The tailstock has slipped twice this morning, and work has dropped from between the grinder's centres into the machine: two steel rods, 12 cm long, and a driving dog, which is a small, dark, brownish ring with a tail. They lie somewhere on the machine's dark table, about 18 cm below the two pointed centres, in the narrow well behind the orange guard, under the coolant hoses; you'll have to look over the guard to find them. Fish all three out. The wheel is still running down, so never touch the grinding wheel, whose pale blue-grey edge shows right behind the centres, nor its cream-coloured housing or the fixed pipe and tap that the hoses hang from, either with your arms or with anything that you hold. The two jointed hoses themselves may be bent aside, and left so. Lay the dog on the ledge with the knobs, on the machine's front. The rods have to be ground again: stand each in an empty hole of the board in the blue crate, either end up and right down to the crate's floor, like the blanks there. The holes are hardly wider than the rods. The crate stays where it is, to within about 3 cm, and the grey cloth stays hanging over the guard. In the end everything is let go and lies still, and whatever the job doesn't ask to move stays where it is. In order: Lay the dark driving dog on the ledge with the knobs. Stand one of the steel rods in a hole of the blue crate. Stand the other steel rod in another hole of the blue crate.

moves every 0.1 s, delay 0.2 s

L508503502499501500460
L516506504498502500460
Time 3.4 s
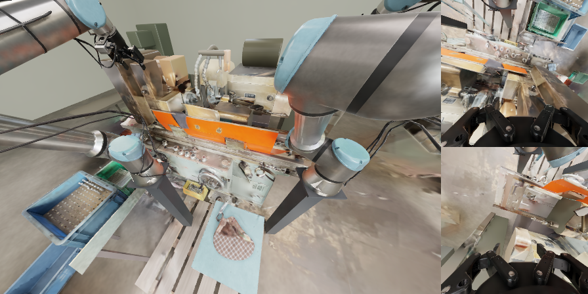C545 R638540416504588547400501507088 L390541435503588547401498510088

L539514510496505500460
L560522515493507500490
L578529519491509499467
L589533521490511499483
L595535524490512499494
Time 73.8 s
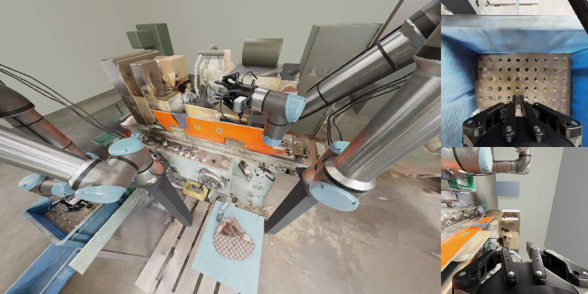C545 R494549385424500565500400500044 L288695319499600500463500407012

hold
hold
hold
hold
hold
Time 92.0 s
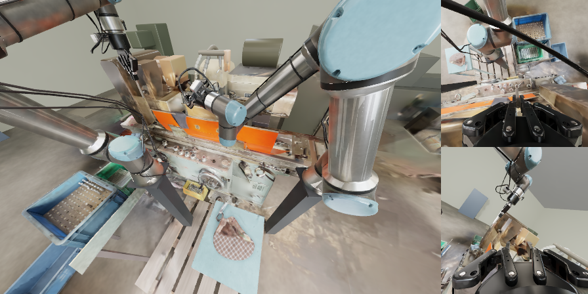C545 R460553398432496573559439552044 L385551424498600495412500548012

R574492471540494459500 L397556448497462505490
R570493472538495462500 L402557440497462505490
R565493474535495464500 L406557433497462506490
R552495479528496472500 L413558425497463506490
R540497483522497478500 L418558419497463507490
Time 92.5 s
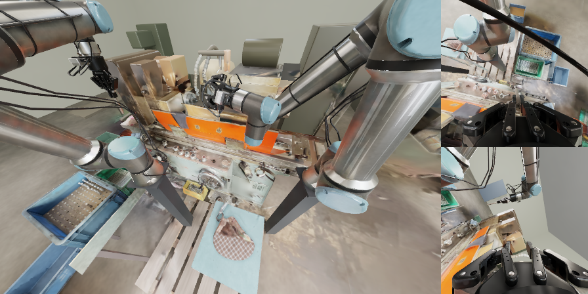C545 R482550389426497567523405522044 L353567411496599490401497511012

R526498489514498486500 L425558413497463507490
R516499493508499491500 L430557409497463507490
R509500496504499495500 L436557405497464507490
R505500498502500498500 L440557402497464508490
R502500499 L443558400497464508490
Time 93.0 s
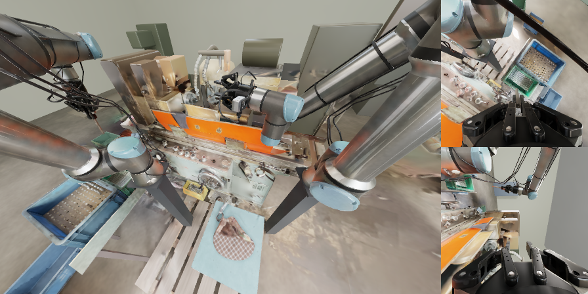C545 R493549385424500564501400501044 L328585387494599485404490473012

L445559398498464509490
L447559397498464509490
L449560397498465509490
L451562398498465509490
L452564398498466510490
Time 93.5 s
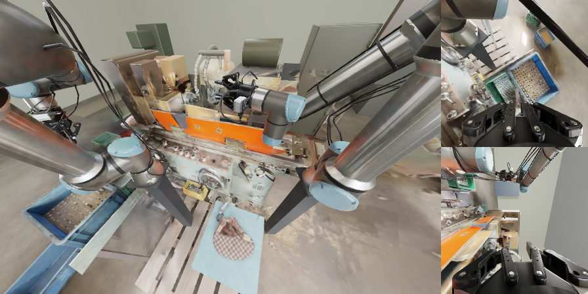C545 R494549385424500564500400500044 L310602358492598480422481440012

L453569402498468510490
L454574405498470510490
L457584416498474508490
L460593425498478507490
L467605444499485505490
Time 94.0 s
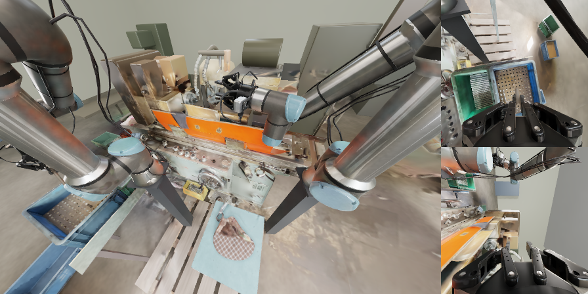C545 R494549384424500565500400500044 L295622328490596475450474418012

L474614460499491503490
L483613475500496501490
L491609485
L496589492
L500570496
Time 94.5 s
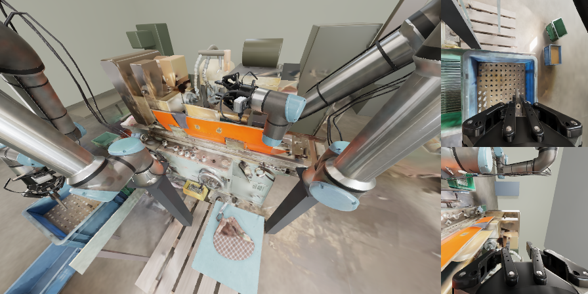C545 R494549384424500564500400500044 L285652313489596473464471411012

L501545498
L501527499
L500514499
L500507500
L500503500
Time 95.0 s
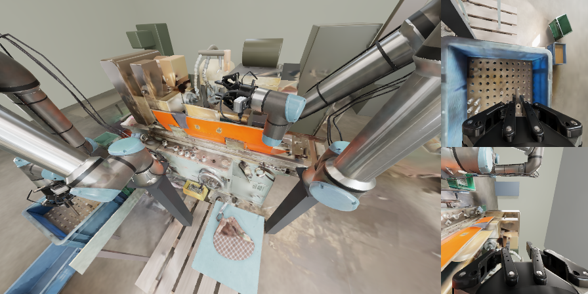C545 R494549384424500564500400500044 L284672311490596473464471411012

hold
hold
hold
hold
L500501500
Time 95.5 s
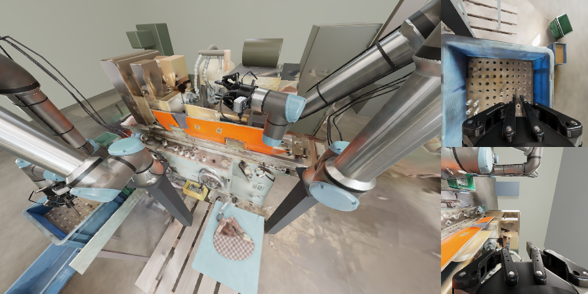C545 R494549384424500564500400500044 L284673311489596473464471411012

L500501501
L500502501
L500503502
L500503502
L501503502
L501503502
L501503503
L501504502
L501504502500499501490
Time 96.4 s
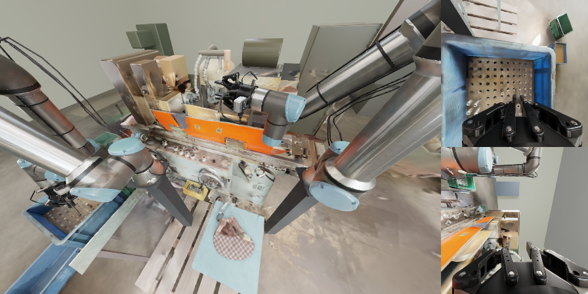C545 R494549384424500564500400500044 L284674312489596473464471411012

L500504502
L500504501
L500504501
L501504501
L501504501
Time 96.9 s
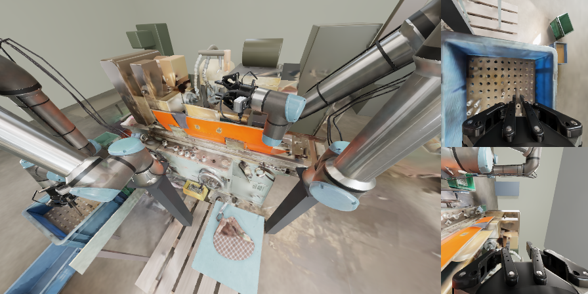C545 R494549384424500564500400500044 L285675312489596473464471411012

L501503500
L500503500
L500503500
L500503500
L500504500
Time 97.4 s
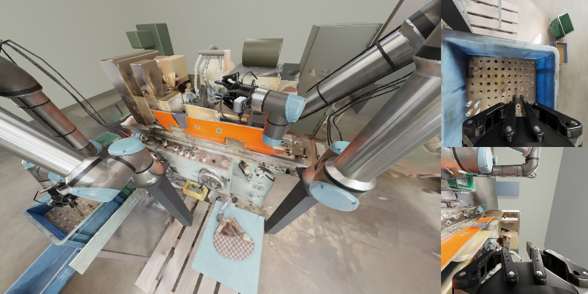C545 R494549384424500564500400500044 L285676313489596473465471411012

L500500500
L500500500
L501499500
L501498500
L501497500
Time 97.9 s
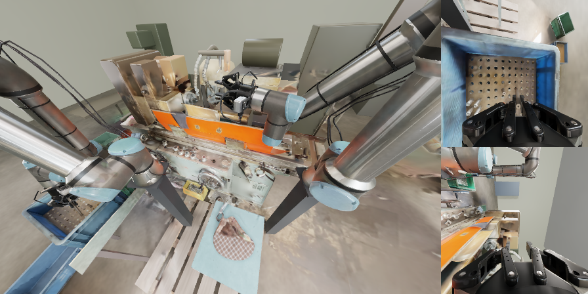C545 R494549384424500564500400500044 L284677313488596473465471411012

L501496501
L500496501
L500497501
L500498501
hold
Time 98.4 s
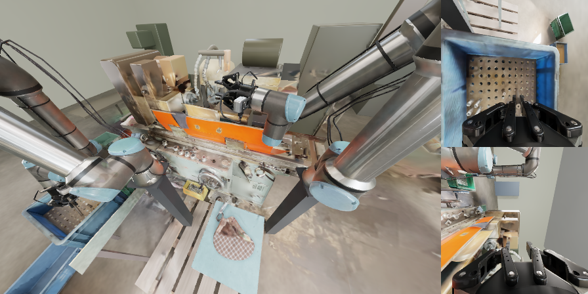C545 R494549384424500564500400500044 L285676313489596473465471411012

hold
L499500499
L499501499
L500502499
L500502500
L500502500502500500490
L500502499503500499490
L499501497506500498490
L498500495508501497490
L497499493509501496490
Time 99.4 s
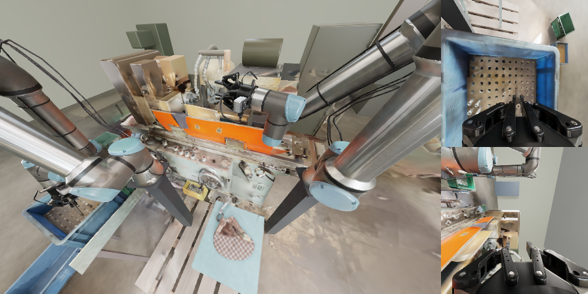C545 R494549384424500564500400500044 L284676313489596474465472411012

L496498493510501496490
L496498493510500496490
L497499494508500497490
L497499494507500497490
L497500495506500498490
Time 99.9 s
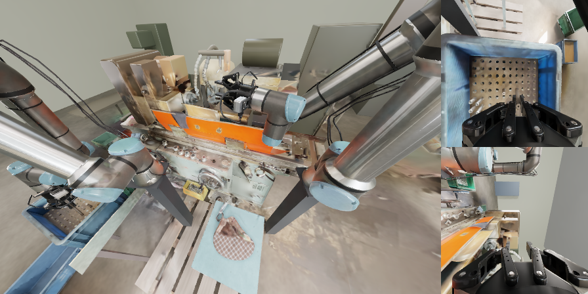C545 R494549384424500564500400500044 L284676311493598483463481409012

L498500495506500498490
L498500495506500498490
L498500495505500498490
L498500496505500498490
L498500496504500498490
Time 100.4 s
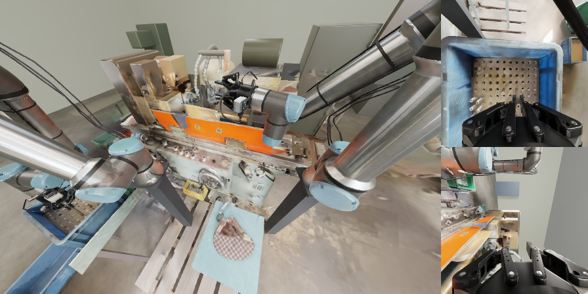C545 R494549384424500564500400500044 L283676310495599489463488408012

L498500496504500498490
L498500496504500498490
L498500496504500498490
L498501496505500499490
L498501496505500499490
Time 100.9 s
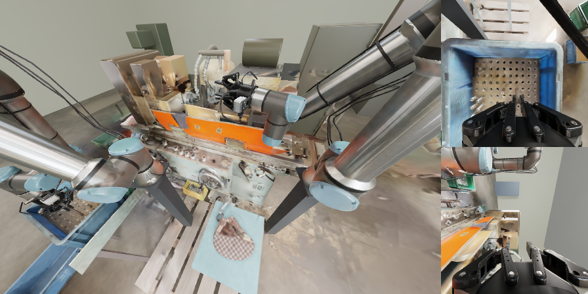C545 R494549384424500564500400500044 L283676309497600494463493407012

L498501496505500499490
L498501496504500498490
L499501497503500498490
L499501498
L500502498
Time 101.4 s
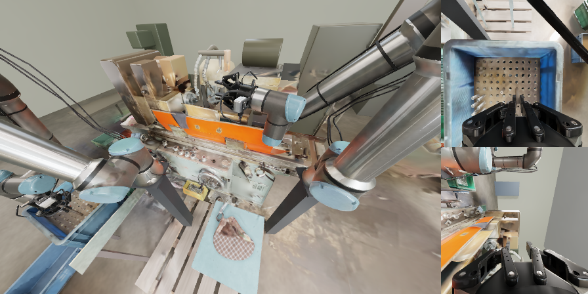C545 R494549384424500564500400500044 L282676308498600498463498407012

L500502499
L500503499
L500500500
hold
hold
